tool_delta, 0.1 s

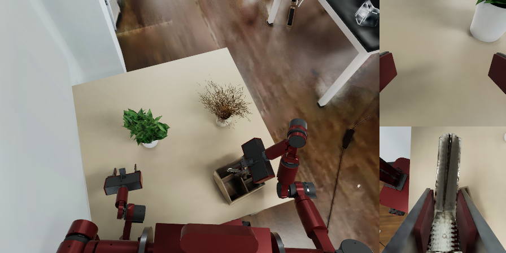R 196 1044 307, -59 79 -14, -22 1 98, 21. L -314 1214 365, -15 62 77, 98 0 19, 92. Camera 1321, 0 90 44, 100 0 0

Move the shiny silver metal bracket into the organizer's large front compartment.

R493501541512504505479 L500500500500500500500
